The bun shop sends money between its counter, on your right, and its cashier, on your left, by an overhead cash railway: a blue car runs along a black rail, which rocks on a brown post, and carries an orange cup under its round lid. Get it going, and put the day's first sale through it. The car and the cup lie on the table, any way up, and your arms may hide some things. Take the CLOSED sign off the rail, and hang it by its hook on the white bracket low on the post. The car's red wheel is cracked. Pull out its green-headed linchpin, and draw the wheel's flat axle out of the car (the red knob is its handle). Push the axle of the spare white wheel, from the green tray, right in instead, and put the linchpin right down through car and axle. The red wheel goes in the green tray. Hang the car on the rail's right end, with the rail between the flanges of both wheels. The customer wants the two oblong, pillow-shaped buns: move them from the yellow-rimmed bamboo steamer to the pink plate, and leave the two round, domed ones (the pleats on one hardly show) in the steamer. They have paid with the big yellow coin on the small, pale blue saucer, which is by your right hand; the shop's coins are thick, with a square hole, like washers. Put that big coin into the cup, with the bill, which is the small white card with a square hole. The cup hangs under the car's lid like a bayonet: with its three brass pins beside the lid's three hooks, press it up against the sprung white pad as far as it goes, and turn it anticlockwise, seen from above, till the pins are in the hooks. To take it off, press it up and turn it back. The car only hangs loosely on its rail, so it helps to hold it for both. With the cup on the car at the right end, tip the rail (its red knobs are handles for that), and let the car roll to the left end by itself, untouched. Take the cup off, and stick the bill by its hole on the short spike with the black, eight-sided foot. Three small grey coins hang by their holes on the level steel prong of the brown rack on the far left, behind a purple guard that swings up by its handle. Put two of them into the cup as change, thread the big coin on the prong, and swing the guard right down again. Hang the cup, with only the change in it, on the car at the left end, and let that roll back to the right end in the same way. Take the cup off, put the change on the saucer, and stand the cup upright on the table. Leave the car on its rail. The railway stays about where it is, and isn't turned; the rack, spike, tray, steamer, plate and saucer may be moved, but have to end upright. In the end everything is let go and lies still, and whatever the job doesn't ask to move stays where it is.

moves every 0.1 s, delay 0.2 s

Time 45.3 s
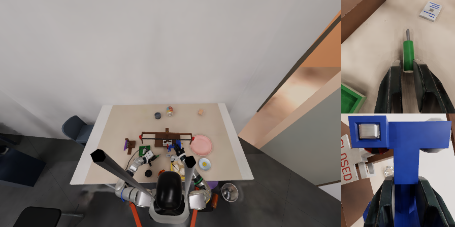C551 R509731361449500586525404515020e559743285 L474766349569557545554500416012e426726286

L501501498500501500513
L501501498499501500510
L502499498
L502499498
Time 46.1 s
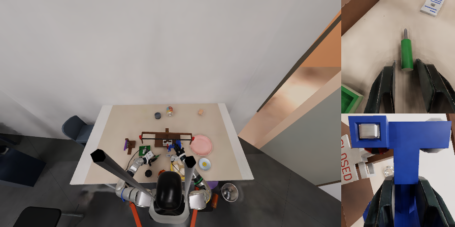C551 R509731361449500586525404515020e559743285 L474767349569557544554500416023e427726286

hold
hold
hold
R498500495497495502490 L492489493501501500500
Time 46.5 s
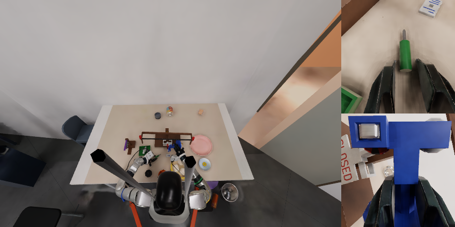C551 R509731361449500586525404515020e560742285 L474767349570557544553500415023e426725285

R496499491494490503490 L484479486502502500500
R494498488493487505490 L483473484503502499500
R493498486491485507490 L497468487508507499500
R492498484490483508490 L507466489513512500500
R493498483488481508490 L514464490516515500500
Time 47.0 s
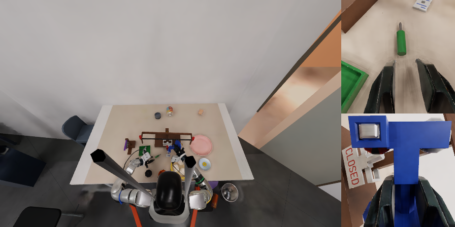C551 R506730358438503578526407525020e562741285 L468760343570557543550503414023e422720281

R492497482488481508490 L515466489517516501500
R492495482488480509490 L515466489518516502500
R493496482488481509490 L515467488518516503500
R494497483488481509490 L515467489517515503500
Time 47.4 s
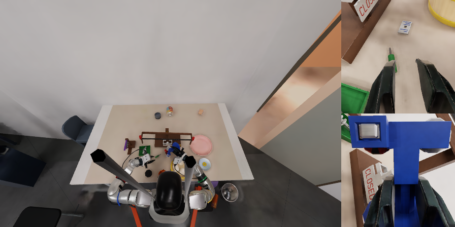C551 R503730351421507561525413543020e564739286 L473748339578550539532521408023e421715279

R494496483488481509490 L516467489517516502500
R494495483488481510490 L515467488517516502505
R494496482488481509490 L515468488517516502505
R497497488491487507490 L509478493512510502500
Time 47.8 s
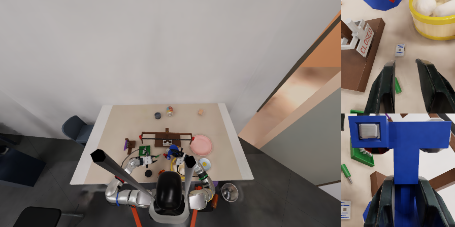C551 R500729345409506540521422560020e565737288 L479738335583545532513540409025e420711278

R497497490492489506490 L508481494510508501500
R497497490492489506490 L507481495509508501500
R497497490492489506490 L508479494510509501500
R499497494495493505490 L504486497507506501500
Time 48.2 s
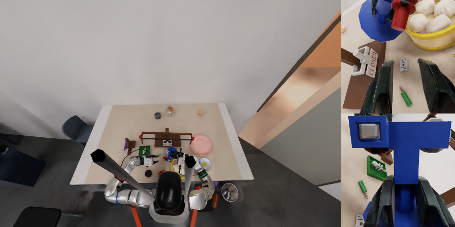C551 R498728341403504524515430570020e564737290 L482730332587542527500552415027e420709279

R500498498497497503490 L503490497505504501500
R501498500 L503490498505504501500
R501498501 L503490498505504501500e501503502
R501498501 L503491499505503500500
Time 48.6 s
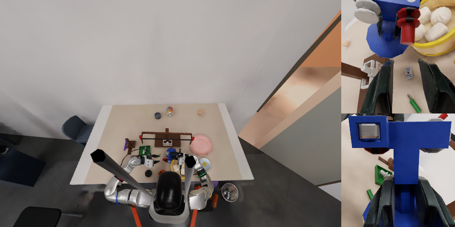C551 R497728339402502518512433573020e563737291 L485725330588542523493559419027e420708280

R501498501 L502492500504502500500
L502492500504502500500
L502492500504503500500
L501493500503502500500
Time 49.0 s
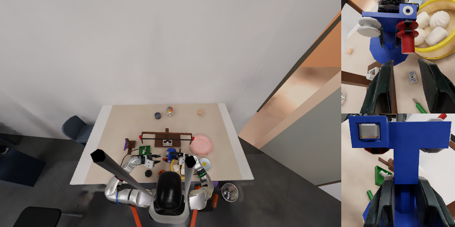C551 R498728339402501518513434574020e563737291 L486723329589541521489563423027e420708280

L500496501
L499499502
L499499502
L498499502
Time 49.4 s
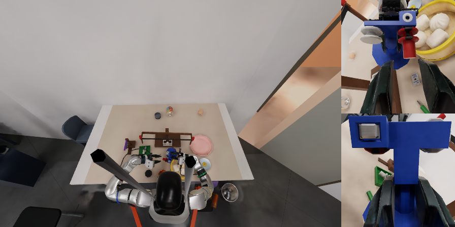C551 R498728339402500518513434574020e563737291 L487721328589541519486565426027e420708281

L498499502
L498499502
L499499502
hold
L506504502
L510507503500498500500
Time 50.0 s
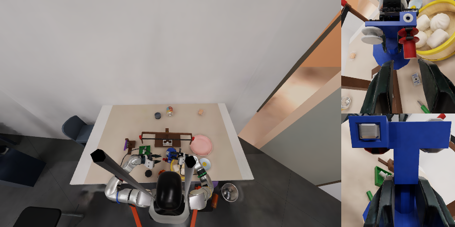C551 R498728339402501518513434574020e563737291 L486721328589541520487565426027e420708281

L512511503
L511511501
L510508501
L509506501
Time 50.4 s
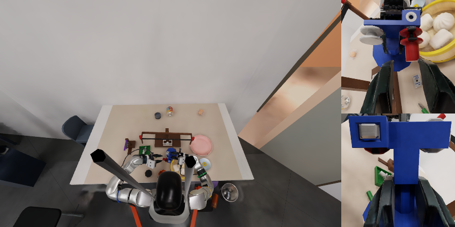C551 R498728339402501518513434574020e563737291 L490723329589540522489565425027e420710283

L508506501
L508506501
L508506501
L506504500
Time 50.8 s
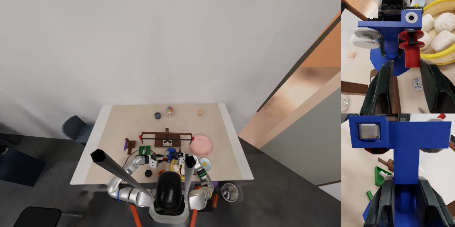C551 R498728339402501518513434574020e563737291 L492725330589540522489565425027e421712284

L504502499501500500472
L502501499501500500472
L502501499501501500485
L502501499501501501485
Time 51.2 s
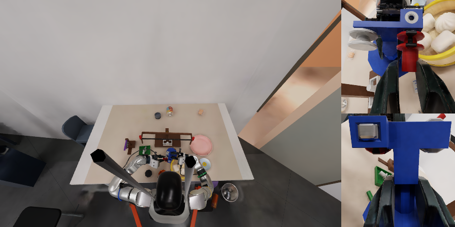C551 R498728339402501518513434574020e563737291 L493725330589540522489565425016e422713285

L501501499501501501485
hold
hold
hold
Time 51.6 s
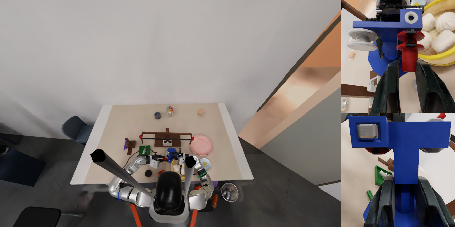C551 R498728339402501518513434574020e563737291 L494726330589541522488566426015e422713285

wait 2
L496501501
L490502503
L486503505
L483504507
R503500502 L478506510
R502500502 L475507511
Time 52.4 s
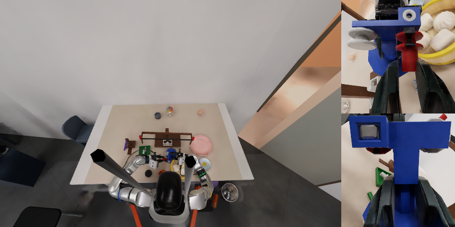C551 R497728339402500518513434574020e563737291 L491726331589540521487567427016e422713284

R502500501 L473512515496492499490
L473516519494486497490
L474520522492482496490
L474520524492480496490
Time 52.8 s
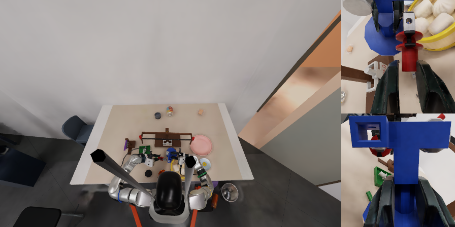C551 R498728339402500518513434574020e563737291 L482732335587542525492562422016e421715283

L474523523492479497490
L472526521491478497490
L478520516491479497490
L482515512490479497490
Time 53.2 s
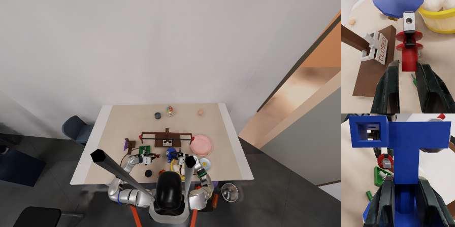C551 R498728339402500518513434574020e563737291 L474740342582541540514554417016e421716280

L487509508490479497490
L489506507491479496490
L489505507491479496490
L489506506491479496490
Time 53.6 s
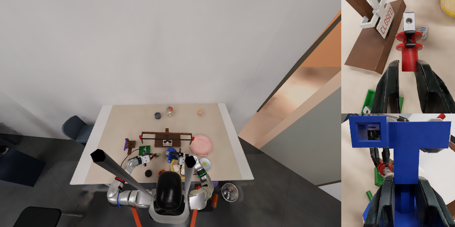C551 R498728339402500518513434574020e563737291 L470745344571545553535543417015e420716277

L489506506490479497490
L489507505490479497490
L488508504490479497490e500503496
L488510502490479497490e501506497
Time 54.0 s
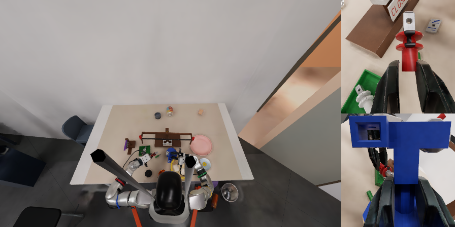C551 R498728339402501518513434574020e563737291 L467748346559549564556532424015e420715275

L487509503490479497490
L487509502490480498490
L488510502490480497490
L489510502490480497490
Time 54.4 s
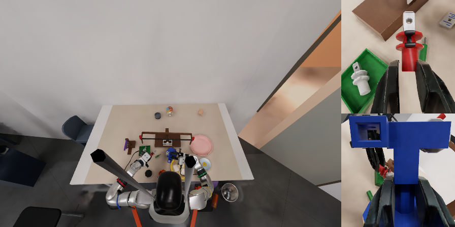C551 R498728339402501518513434574020e563737291 L463751347544556570574521436015e420716275

L489510502489479497490
L489511502489480497490
L487514504489480498490
L485518506489480499490
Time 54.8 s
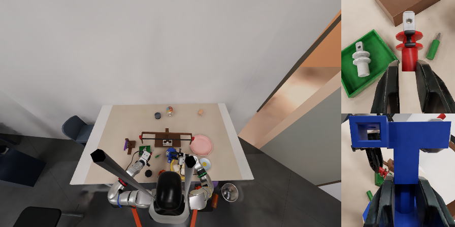C551 R498728339402501518513434574020e563737291 L460754348530562572588511454015e422720278

L483521509488479501490
L484521510487479501490
L488515506491486501490
L491507505493491500490
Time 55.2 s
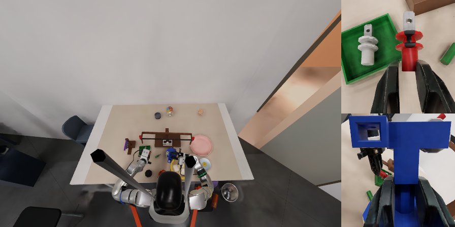C551 R498728339402501518513434574020e563737291 L457759353513570570597506475015e424724283

L492499508496493499490
L495496511496494498490
L495498509497495498490
L495498507497495498490
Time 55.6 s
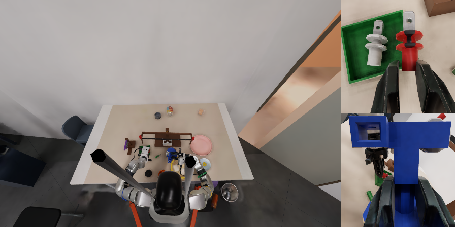C551 R498728339402501518513434574020e563737291 L455759356508574567599504484015e427725288

L496498507498495498490
L497497507498496498490
L496497507498496499490
L496497506498497499490
